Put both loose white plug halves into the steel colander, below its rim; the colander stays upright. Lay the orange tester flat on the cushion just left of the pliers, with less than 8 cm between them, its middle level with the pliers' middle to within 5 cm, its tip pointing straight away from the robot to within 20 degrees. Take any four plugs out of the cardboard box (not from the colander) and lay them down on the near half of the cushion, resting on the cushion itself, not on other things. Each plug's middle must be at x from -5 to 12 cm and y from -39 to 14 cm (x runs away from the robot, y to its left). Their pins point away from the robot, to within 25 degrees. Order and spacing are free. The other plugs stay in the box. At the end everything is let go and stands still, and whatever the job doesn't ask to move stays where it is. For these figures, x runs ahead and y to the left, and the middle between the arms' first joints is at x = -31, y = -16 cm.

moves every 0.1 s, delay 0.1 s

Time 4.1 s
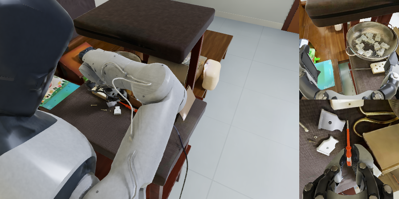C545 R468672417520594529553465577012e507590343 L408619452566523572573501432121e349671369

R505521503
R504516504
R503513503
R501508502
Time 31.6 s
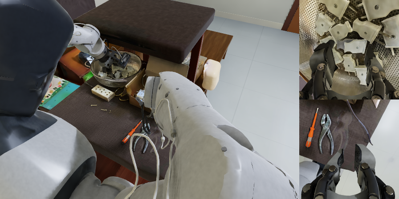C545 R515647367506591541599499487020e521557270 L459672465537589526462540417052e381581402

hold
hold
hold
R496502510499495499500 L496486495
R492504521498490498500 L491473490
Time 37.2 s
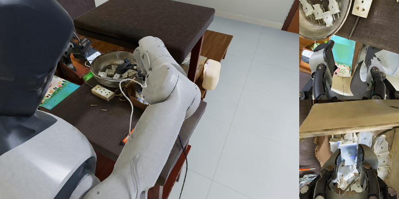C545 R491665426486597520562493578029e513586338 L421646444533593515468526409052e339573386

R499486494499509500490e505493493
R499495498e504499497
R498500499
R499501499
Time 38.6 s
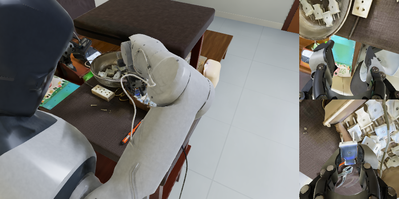C545 R486659412495597523595498532029e517574328 L421646444533593515468526409053e339573386

R490501481500518502490
R491503481500518502490
R491506482501518502490
R491508482501518501490
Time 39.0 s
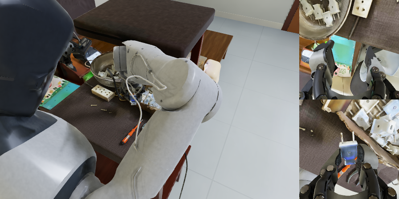C545 R483661405498597524600501504029e520573325 L421646444533593515468526409053e339573386

R492510482501518502490
R492511484501518502490
R493514484501518502490
R491515485501518502490
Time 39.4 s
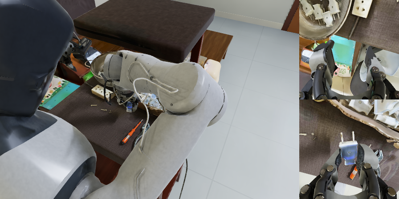C545 R480665398504596527597503476028e522575324 L421646444533593515468526409053e339573386

R492518486501518503490
R493518488501516503490e495499503
R498512492500510501490e490490501
R500509497500503499490
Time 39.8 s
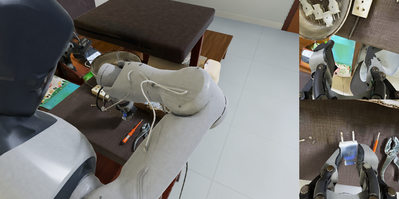C545 R478672394506596526589507455028e523578326 L421646444533593515468526409053e339573386

R500509500
R499511498e489491502
R500510498500501500490e485487501
R503506499
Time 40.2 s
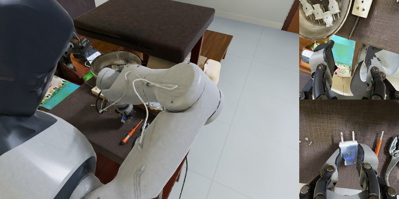C545 R477675393506596527588508454028e520575326 L421646444533593515468526409053e339573386

R502506499
R500507499e485489501
R500508499e480486501
R503503500500500498517
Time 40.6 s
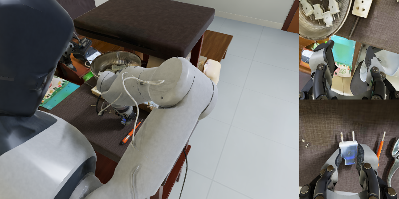C545 R477678393506596527588508453028e516572327 L421646444533593515468526409053e339573386

R502501499500500499517
R501501500500500500513e489492499
Re490492499
R503499501
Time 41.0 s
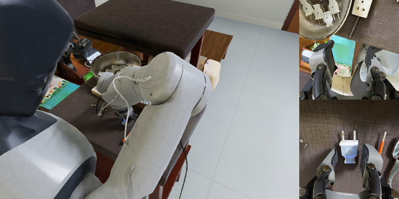C545 R477678393506596527588508453044e513570327 L421646444533593515468526409053e339573386

hold
hold
hold
hold
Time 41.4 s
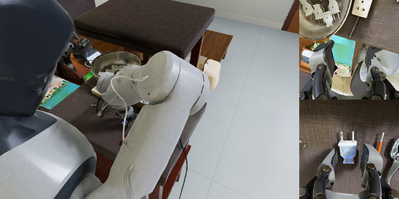C545 R477678393506596527588507453044e512569327 L421646444533593515468526409053e339573386

hold
hold
hold
R501488500500499499500
R501475501
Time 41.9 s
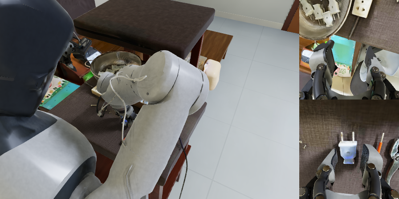C545 R478677392506596526588507454044e511568326 L421646444533593515468526409053e339573386

R503474505499492498500
R504480507498485496500e484485492
R506486507497483495500e481487495
R509487508497482494500
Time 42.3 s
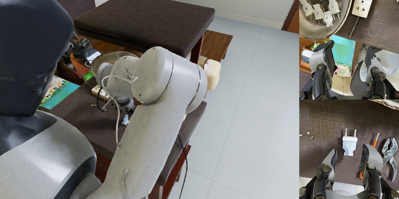C545 R478669394506597524596501471044e508564323 L421646444533593515468526409053e339573386

R509489509496483495500
R509490509496483496500
R509492510497483496500
R510493510497483496500
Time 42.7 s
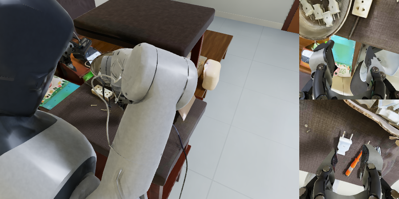C545 R481665398506598519600495497044e504562323 L421646444533593515468526409053e339573386

R509493510496483496500
R509494510496483496500
R509495510497483497500e506508507
R509495510496483497500e508509507
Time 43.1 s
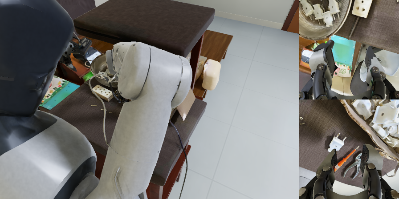C545 R485662402507599516597489523044e503563325 L421646444533593515468526409053e339573386

R507495510496483499500
R508495511497483499500
R509496510496483498500
R509497510496483498500
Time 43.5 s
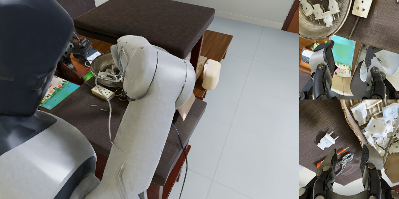C545 R488659405506599511587489548044e504566328 L421646444533593515468526409053e339573386

R508497511496482498500
R509497510496482498500
R509498511497483499500e507514510
R509498511497483499500e508515510
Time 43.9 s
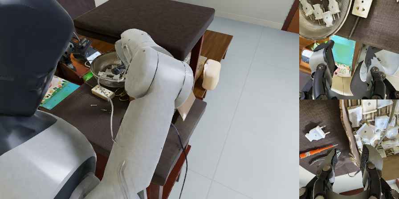C545 R492658409507599507570490570044e505570331 L421646444533593515468526409053e339573386

R507498511496483500500
R507498511496483500500
R507498511497484500500
R506499509497486500500
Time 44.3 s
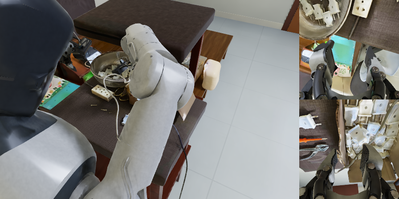C545 R496657413506600503550494586044e506576335 L421646444533593515468526409053e339573386

R504499507498489501500
R503502505498492501500
R503505504499494500500
R502507504499495500500
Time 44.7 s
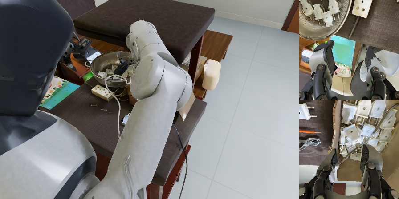C545 R498657416506600501538496592044e506579338 L421646444533593515468526409053e339573386

R500506503499495501500
R501506503499494500500
R500504502499497500500e504509504
R499502501e504507502
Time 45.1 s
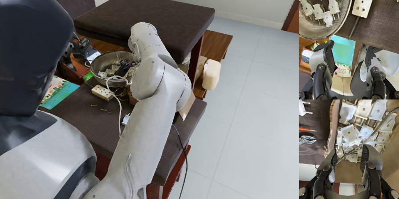C545 R498659416507600500532498595044e507581339 L421646444533593515468526409053e339573386

R499501501
hold
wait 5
R500510500
R501520500
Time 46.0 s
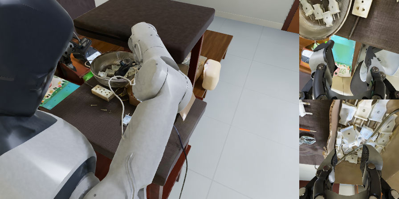C545 R499660417506600501533497594044e508583340 L421646444533593515468526409053e339573386

R500524497
R500523497499499500500
R500518498
R499514498e509511501
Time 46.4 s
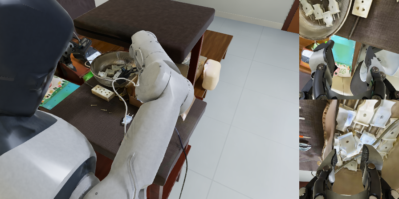C545 R499668417506600500532498595044e510586340 L421646444533593515468526409053e339573386

R500507498500500500471e509509500
R497504498500500502471
R498501499500499501481
R498502499499499500486
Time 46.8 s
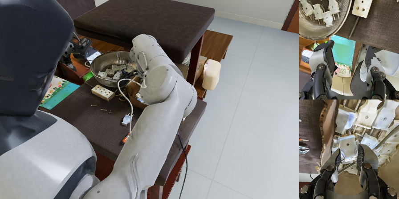C545 R499670417506600501532497595029e511588340 L421646444533593515468526409053e339573386

R498486499499499500486
R497470499499500501487
R498467501504507499490
R498472502507513497490
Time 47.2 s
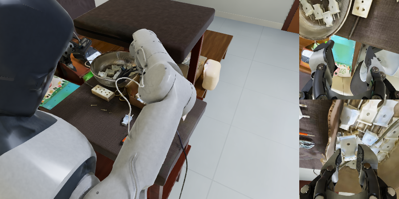C545 R498662417506600501536496593027e510585339 L421646444533593515468526409053e339573386

R494479497507515497490
R494482496508517497490
R496490496505509498490
R500496497
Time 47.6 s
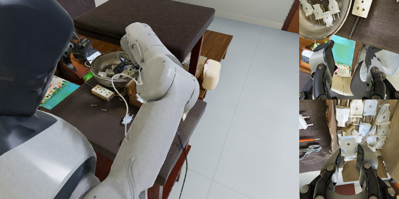C545 R496655416510599509554487583027e510578335 L421646444533593515468526409053e339573386

R501499499
hold
hold
R495496497503508499490
R490492495506515498490
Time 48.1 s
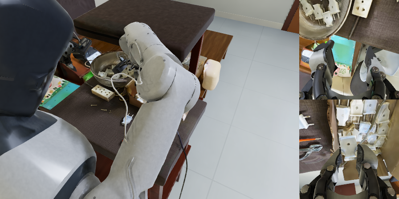C545 R496654415512599511558485580027e510576333 L421646444533593515468526409053e339573386

R485493492508516498490
R484496491509516498490
R483498489509516499490
R483498490509516500490
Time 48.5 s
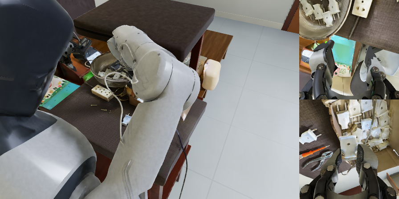C545 R490653412518596520576474559027e508570330 L421646444533593515468526409053e339573386

R483499490509515500490
R483500491509515501490
R482502490509515501490
R483504490510515501490
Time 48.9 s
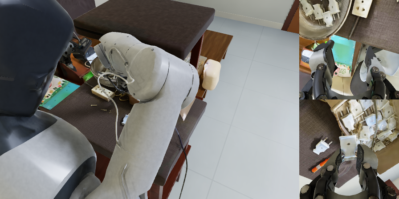C545 R484653409522593528588468535027e506566327 L421646444533593515468526409053e339573386

R483506490510514502490
R483507491510514502490
R484509491510514502490
R483512491510514503490
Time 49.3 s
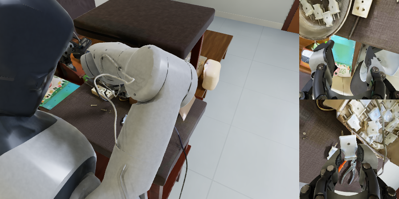C545 R479655406528588537594467508027e506566327 L421646444533593515468526409053e339573386

R484514491510514504490
R485515491510513505490
R485516491510513505490e468484496
R491512493512514502490e461482496
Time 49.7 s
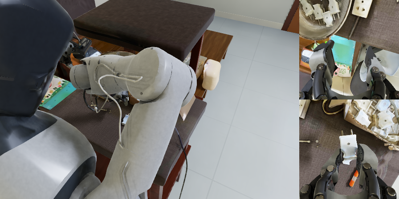C545 R473660403529585544596475483027e504567329 L421646444533593515468526409053e339573386

R491511494513515502490
R490513492512514503490
R487515491512513505490
R486516492512512506490e461493500
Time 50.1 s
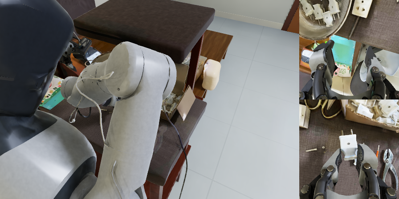C545 R469665401535577553590487459027e493565330 L421646444533593515468526409053e339573386

R490516493512512505490e460495500
R495514496512511503490
R496511496506506502490
R498511497
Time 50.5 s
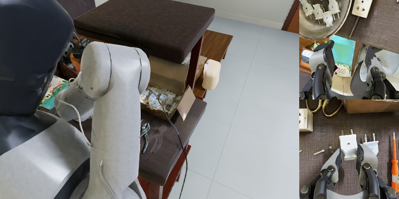C545 R466670399538572558583500445027e484565332 L421646444533593515468526409053e339573386

R499511499501501500490e512515514
R499512499e516517516
R496512497
R497508499
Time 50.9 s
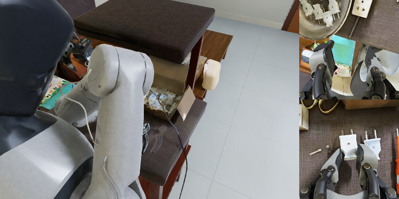C545 R466674398539571558583500444027e486570336 L421646444533593515468526409053e339573386

R498507500e509511509
R499507500e512514510
R497508499500501502490
R498505500501500501517
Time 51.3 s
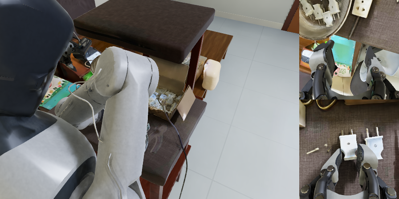C545 R465676398539571558583501444027e488573338 L421646444533593515468526409053e339573386

R499502501500500501517
R499501500500500500513e508507504
Re508506504
R498502500
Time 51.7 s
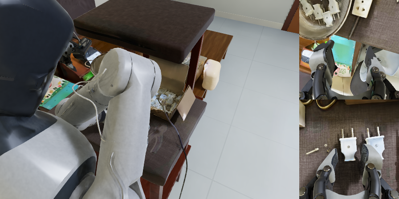C545 R465677398539571559583501444043e490575339 L421646444533593515468526409053e339573386

hold
hold
hold
hold
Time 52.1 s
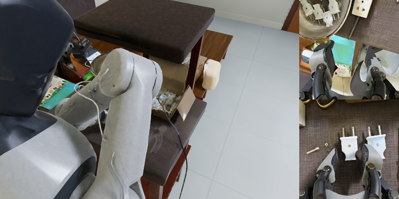C545 R465677398539571559583501444043e490575339 L421646444533593515468526409053e339573386

hold
hold
hold
R501485500498499500500
R503471501497498500500
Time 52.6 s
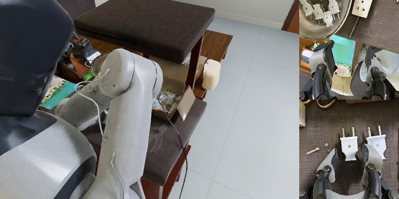C545 R465676398539572558583500444043e493574338 L421646444533593515468526409053e339573386

R509467506494493498500
R514474507489488497500
R520482509488488498500e522486480
R523487511488489499500e507479477
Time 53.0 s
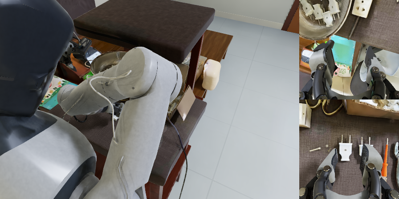C545 R469666400532579552591491459043e501570333 L421646444533593515468526409053e339573386

R529486512488486496500
R531485513488486496500
R532488512487486497500e492480480
R532488513488485497500e485480483
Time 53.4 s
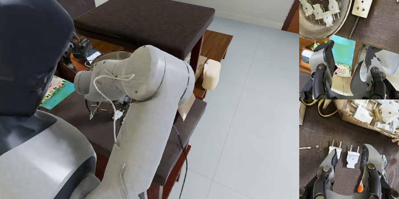C545 R477663404523587543597483482043e504565326 L421646444533593515468526409053e339573386

R534487514490485496500
R530492512490485498500
R529494512490486498500
R529496512491486499500
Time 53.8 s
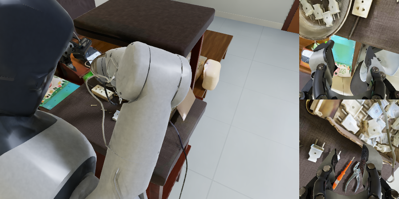C545 R489660409517593534597479509043e502562323 L421646444533593515468526409053e339573386

R518498508495492500500
R516500506495493500500
R514501506494489501500
R518500508495491501500e513511506
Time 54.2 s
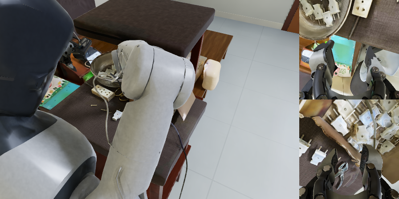C545 R495660412512595527595480526043e504564325 L421646444533593515468526409053e339573386

R511500505497496500500
R505503503498497501500
R503506502498495501500
R506506503498496501500
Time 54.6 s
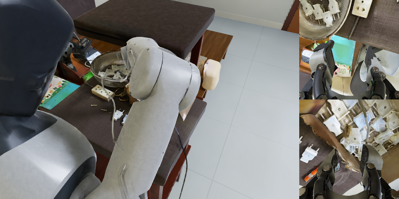C545 R498661413510596525593482533043e507567327 L421646444533593515468526409053e339573386

R506506502498497500500
R505505502498498500500
R504505502498497500500
R504505502498497500500
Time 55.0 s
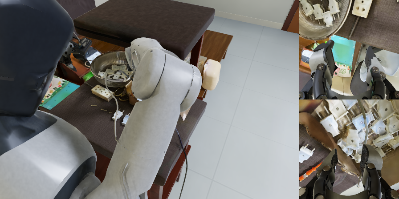C545 R500663414508597522591484538043e508569329 L421646444533593515468526409053e339573386

R503504501
R502502501
hold
hold
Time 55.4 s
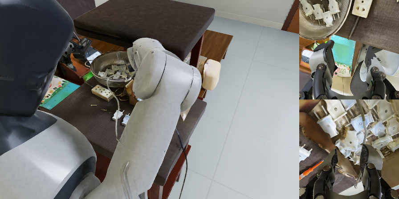C545 R501664415508597522591484539043e509570330 L421646444533593515468526409053e339573386

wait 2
R501510502501504501500
R503519504501508502500
R503524503500506502500
R503521504500503502500
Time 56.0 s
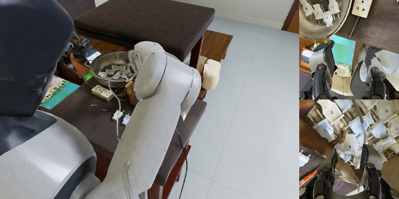C545 R502669416507597522593486532043e509573331 L421646444533593515468526409053e339573386

R502513503
R503509502
R502508503
R502506502500501500471
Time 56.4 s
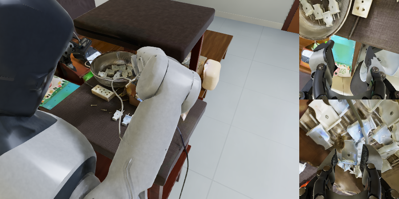C545 R503674417507597522594487531043e510575333 L421646444533593515468526409053e339573386

R501503501500501500471
R500501500500500500481
R500501500500500500481
R499492501500500500481
R498483503
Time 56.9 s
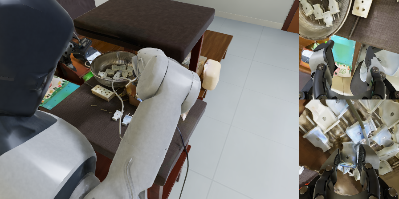C545 R503674417507598521594487531033e510576334 L421646444533593515468526409053e339573386

R498485504
R498493503e504501498
R498499500e505502499
hold
